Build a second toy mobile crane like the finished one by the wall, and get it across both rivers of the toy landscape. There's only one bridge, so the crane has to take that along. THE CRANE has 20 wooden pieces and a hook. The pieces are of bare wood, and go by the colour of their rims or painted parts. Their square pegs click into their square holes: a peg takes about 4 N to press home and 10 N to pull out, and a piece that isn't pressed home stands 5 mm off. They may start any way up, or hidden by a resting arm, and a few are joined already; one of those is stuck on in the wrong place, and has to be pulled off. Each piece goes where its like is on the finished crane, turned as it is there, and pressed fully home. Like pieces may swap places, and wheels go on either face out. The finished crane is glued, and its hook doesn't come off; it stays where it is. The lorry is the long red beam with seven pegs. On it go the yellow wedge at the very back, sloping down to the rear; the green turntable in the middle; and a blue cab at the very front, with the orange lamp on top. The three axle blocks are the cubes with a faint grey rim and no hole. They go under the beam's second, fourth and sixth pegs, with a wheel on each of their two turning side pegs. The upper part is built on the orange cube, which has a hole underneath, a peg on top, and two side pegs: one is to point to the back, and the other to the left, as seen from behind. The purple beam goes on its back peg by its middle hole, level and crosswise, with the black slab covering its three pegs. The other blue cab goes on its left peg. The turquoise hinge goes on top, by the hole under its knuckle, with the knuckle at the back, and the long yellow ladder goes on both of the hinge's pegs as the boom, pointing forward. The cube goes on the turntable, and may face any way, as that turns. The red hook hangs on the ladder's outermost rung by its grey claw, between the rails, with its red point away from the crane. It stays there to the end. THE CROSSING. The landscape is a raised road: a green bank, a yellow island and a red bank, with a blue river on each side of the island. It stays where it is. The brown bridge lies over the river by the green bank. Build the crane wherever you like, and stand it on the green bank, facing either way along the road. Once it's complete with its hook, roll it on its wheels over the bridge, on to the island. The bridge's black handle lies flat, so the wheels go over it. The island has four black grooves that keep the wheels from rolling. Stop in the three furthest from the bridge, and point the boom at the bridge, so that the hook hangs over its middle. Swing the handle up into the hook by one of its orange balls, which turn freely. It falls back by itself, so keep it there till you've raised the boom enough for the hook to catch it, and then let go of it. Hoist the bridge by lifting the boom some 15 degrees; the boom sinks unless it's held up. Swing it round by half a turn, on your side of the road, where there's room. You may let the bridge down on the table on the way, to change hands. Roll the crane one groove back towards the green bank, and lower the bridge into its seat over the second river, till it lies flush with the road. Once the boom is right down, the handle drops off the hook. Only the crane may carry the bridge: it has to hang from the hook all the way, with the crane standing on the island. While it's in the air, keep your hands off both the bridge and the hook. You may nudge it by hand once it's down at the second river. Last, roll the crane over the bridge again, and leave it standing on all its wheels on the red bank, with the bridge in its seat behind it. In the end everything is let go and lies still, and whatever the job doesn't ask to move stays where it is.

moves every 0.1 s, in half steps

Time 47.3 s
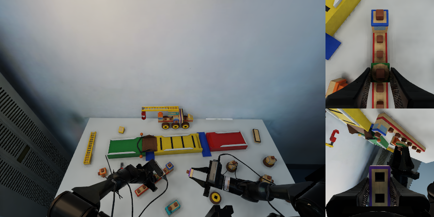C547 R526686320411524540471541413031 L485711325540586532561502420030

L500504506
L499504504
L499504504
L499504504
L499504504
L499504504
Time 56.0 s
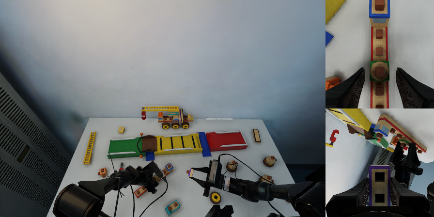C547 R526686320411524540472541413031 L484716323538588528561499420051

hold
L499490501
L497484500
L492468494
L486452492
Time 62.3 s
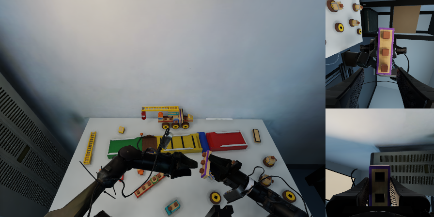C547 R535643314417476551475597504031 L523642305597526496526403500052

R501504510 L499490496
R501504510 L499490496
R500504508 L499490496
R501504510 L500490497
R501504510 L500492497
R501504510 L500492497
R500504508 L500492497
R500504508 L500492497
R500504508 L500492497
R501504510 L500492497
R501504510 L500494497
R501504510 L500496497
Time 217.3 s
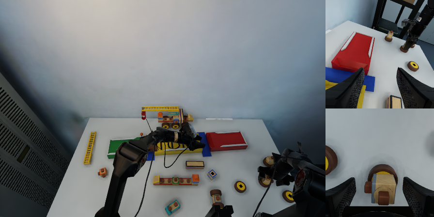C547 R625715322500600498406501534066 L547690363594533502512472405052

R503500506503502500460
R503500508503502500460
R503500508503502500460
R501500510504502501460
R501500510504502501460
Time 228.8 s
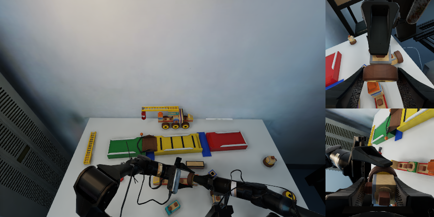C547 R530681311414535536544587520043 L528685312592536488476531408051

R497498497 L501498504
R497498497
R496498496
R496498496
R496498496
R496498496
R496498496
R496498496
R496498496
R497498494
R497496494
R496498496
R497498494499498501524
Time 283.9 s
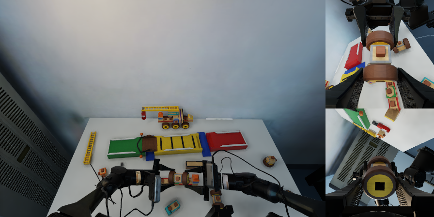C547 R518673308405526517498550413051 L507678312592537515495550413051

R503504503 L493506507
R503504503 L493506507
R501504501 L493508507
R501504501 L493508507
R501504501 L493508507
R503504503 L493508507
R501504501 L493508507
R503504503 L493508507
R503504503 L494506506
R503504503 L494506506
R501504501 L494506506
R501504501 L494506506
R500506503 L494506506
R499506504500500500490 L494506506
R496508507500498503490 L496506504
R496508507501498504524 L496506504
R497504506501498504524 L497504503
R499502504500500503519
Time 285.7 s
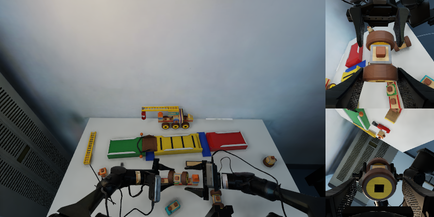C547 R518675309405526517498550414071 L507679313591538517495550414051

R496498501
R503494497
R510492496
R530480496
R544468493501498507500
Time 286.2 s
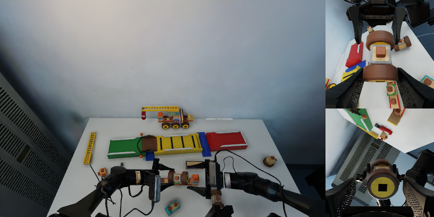C547 R522674311405525519496551414073 L507679313591538517495550414051

R535430510509504517500
R518398527517508525500
R506366542523514537500 L509492523501496499490
R503344551527516541500 L514484545504492499490
R507330547527518547500 L530470592508484497490
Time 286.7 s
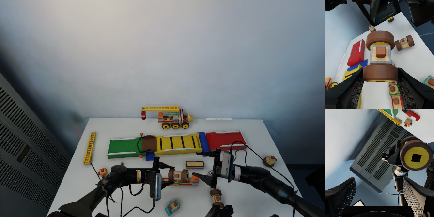C547 R526654318405505530479559422073 L508678317590538520497551414051

R513324541528518548500 L546458624513478496490
R520322528528516548500 L558454643511472494490
R526322520528516548500 L563454647510470493490
R534324506528514548500 L571458644507468493490
R540326497527512549500 L578462640504468493490
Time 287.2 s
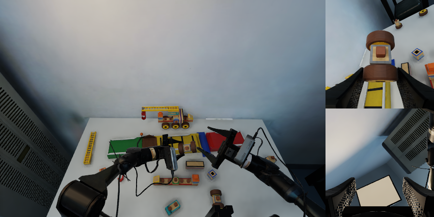C547 R531620324413470539451561438073 L520670345586533539516556419051

R537356491523508540500 L591472633499468493490
R531386489517504531500 L599478627496468493490
R517430489511502520500 L612494611490468493490
R510458490507500513500 L620504600486468492490
R504476493504498507500 L630524573477470492490
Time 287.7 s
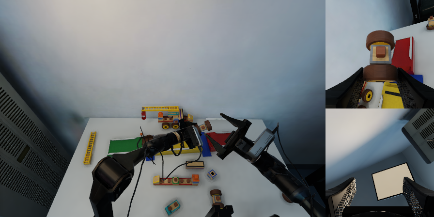C547 R535605324420455540440558445073 L542670369576533556536550421051

R501480493503498506500 L637538552473472493490
R500480492504498504500 L637554521467478496490
R500480492504498504500 L637562498465480496490
R500480492504498504500 L630570471467482496490
R500482492504498504500 L585544474477492500490
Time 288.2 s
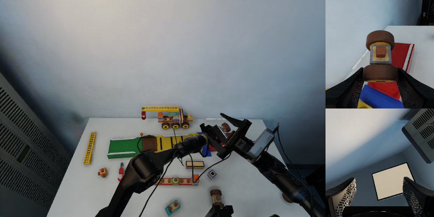C547 R535605324420455540440558445073 L569685371568545558549531419051

R500482492504498504500 L572538470479496501490
R500482492504498504500 L554520480483500500490
R500482492504498504500 L572536459476502501490
R500482492504498504500 L592558430470504501490
R500482492504498504500 L602572404467506504490
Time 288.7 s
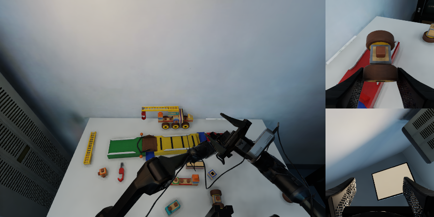C547 R535605324420455540439558445073 L582696363565556551551517416051

R500482492503498506500 L599576392466506506490
R501484493 L583572394467506504490
R501488496 L572568399469506503490
R500492497 L549556431480504500490
R500492497 L532548459489502500490
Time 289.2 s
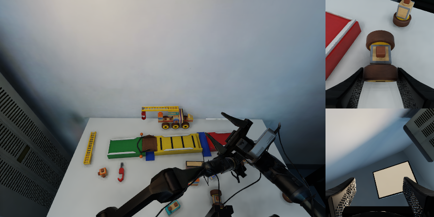C547 R535604323421453540439557446073 L596714343564569535547501412051

R500494497 L517530483
R500494497 L513514496
R499494499 L508502500
R499494499 L506504500501502499490
R500494500 L506506500
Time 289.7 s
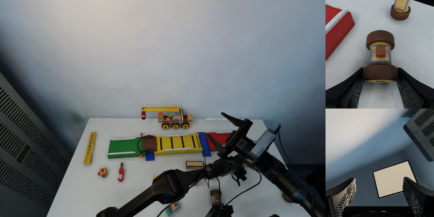C547 R535603323421453539439557446073 L597717342563570534547500412051

R500494500 L504506499
R500494500 L504506499
R500496500 L504506499
R500496500 L504506499
R500496500 L504506499
R500496500 L504506499
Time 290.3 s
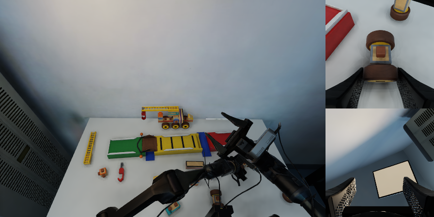C547 R535603323421453539439557446073 L597717342564569534547500412051

R500496500 L503506500
R500496500 L501506501
R499496499 L501506501
R499496499 L501504499
R500496500 L501506499
R500496500 L501506501
R500496500 L501506501
R500496500 L501504501
R500496500 L500504500
R499496499 L500506500
R499496499 L500506500
R499496499 L501506499
R500496500 L501506499
R500496500 L500506500
R500496500 L500506500
R500496500 L500506500
R500496500 L500506500
R500496500 L500506500
R499496499 L500506500
R499496499 L500506500
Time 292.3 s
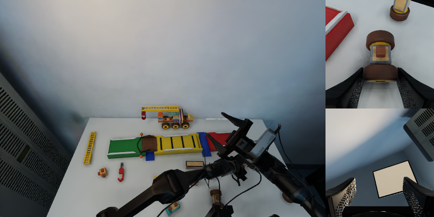C547 R535603323421453539439557446073 L597717342564569534547500412051

R509500520497508500500 L500504500500500500523
R518504541496516499500 L500504500500498500523
R541514586489534497500 L499504501500500500518
R560526624483550494500
R578538640476560493500 L499488501
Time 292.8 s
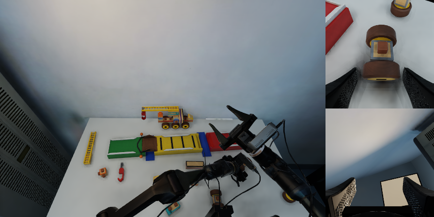C547 R541603332427454551432557454073 L597720342563570533547500412072

R588548644472562492500 L499486499
R599556638469562492500 L490474493
R606556626470560490500 L484458490
R616564613470558490500 L487454493
R622568604467556490500 L494456497
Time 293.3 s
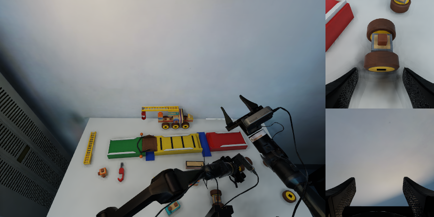C547 R563616361458475587419554477073 L594719340562571533547500412072

R628574590466554492500 L500464500
R630578582463552492500 L501472501
R635586566462550493500 L501474501
R636590556459550493500 L501474501
R637594541458548494500 L503474503
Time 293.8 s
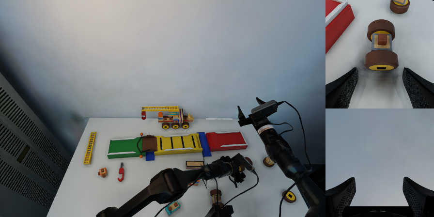C547 R591633375493501600417555493073 L593718340562571533547500412072

R637596529456546496500 L506474503
R636602514453544499500 L506472503
R633606503452542500500 L506472503
R629610487451540504500 L506472503
R626612476448538507500 L504474501
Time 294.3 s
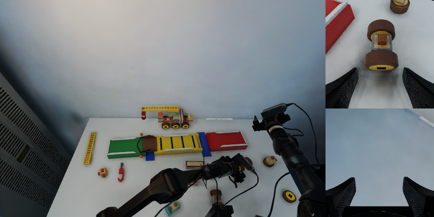C547 R619654376522534591416554500073 L593718340562571533547500412072

R617616462446536511500 L506472503
R610618449445534513500 L504476501
R599620435443530520500 L504480501
R590620423442528524500 L504480501
R573620409441524534500 L504480501
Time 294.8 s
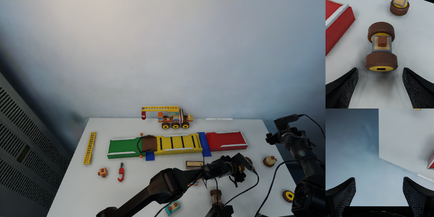C547 R639676365535566567411545501073 L593717340563571533547499412072

R561620399442522541500 L504482501
R536616390442518552500 L504480501
R518612385446516562500 L503484503
R501584405459510555500 L501486501
R491560429473504547500 L503486500
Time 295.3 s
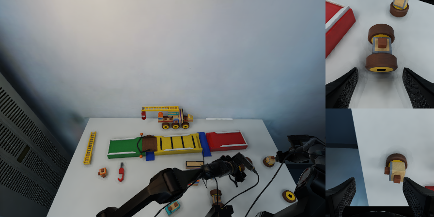C547 R647699341510595530400509504073 L593716340563570533547500412072

R490530462486500528500 L503488500
R494514483493500513500 L501490501
R497506494497500506500 L501490501
R499504499 L501490501
R500504497 L501490501
R500504497 L501490501
R500504497 L501490501
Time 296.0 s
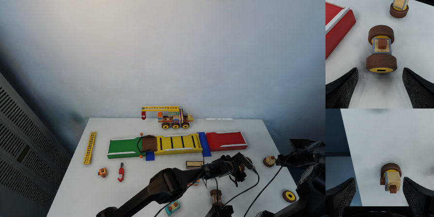C547 R646701338502596527400501504073 L594716340563570533547500412072

R500504497 L501492501
R500504497 L501494501
R499504496
R499504499
R499504499
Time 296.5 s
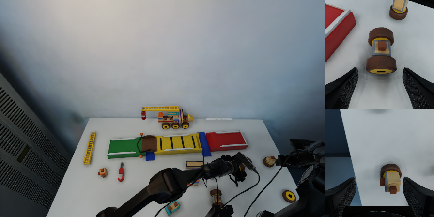C547 R646701338501597526400500504073 L594715340564569534547500412072

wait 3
R493506510
R487510521
R475520542
R472524557
R480518548
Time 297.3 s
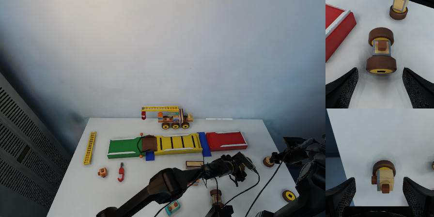C547 R642705344499597525400498504073 L594715340564569534547500412072

R490524535
R497528525
R501530521
R503528514
R501526510
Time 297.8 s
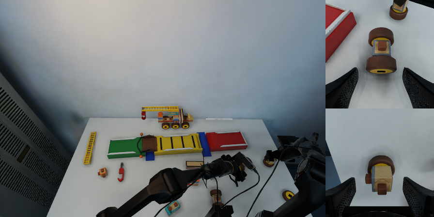C547 R641710349500597526400499504073 L594715340564569534547500412072

R500522506
R499522504
R499520501
R499520501
R497520503
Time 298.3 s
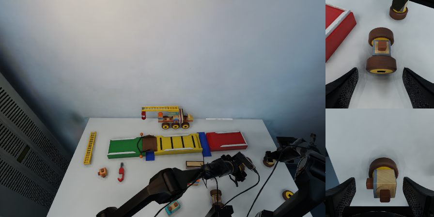C547 R641713350501597526400500505073 L594715340564569534547500412072

R497516503
R497510503
R496506501
R497504500500498500460
R496504501500498500460
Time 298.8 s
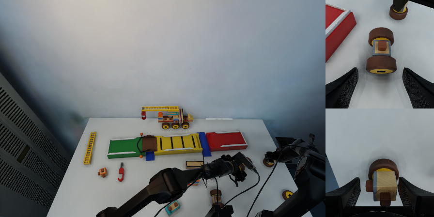C547 R641715350501597526400500505059 L594715340564569534547500412072

R496504501500498500460
R496504501501500499460
R496504501501500499460
R496504501499500499460
R497504500
R497504500
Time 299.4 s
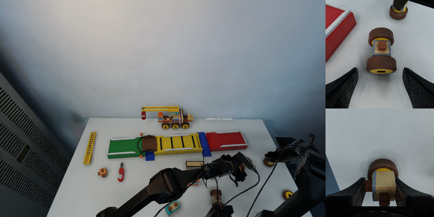C547 R641715350501597526400499505042 L594715340564569534547500412072

R497504500
R497504500
R497504500
R497504500
R497504500
R497504500
hold
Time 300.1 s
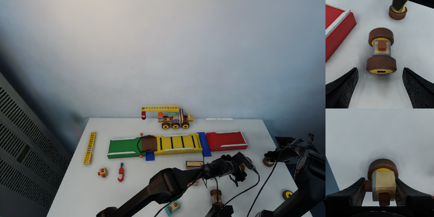C547 R641715350501597526400500505042 L594715340564569534547500412072

R500504497
R500496497 L489482506503500500500
R500488497 L479464513508500500500
R500468497500496497490 L452430523517500497500
R499448499501492493490 L429404534524502496500
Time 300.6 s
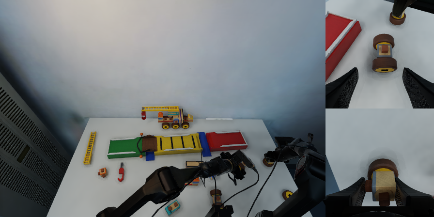C547 R641714350501597525400501504042 L590706341565567537546505411072

R497442506504474476490 L408390536528502494500
R496444516507458462490 L400386533530502493500
R492452525511442449490 L398398537537508494500
R489458528511434443490 L401412543544512496500
R480456534514430443490 L405430555557524497500
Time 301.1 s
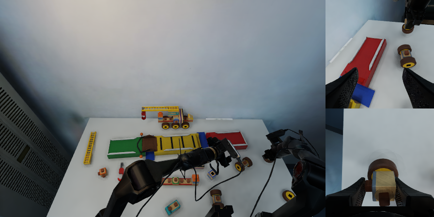C547 R637706353517593532408527471042 L569682350570552549542526413072

R475452540517430443490 L411444564569532498500
R463448543518428445490 L415460540569546501500
R453444544520428446490 L417470510566556504500
R441442543523426449490 L416490462555566507500
R431442541524426450490 L415504427547572510500
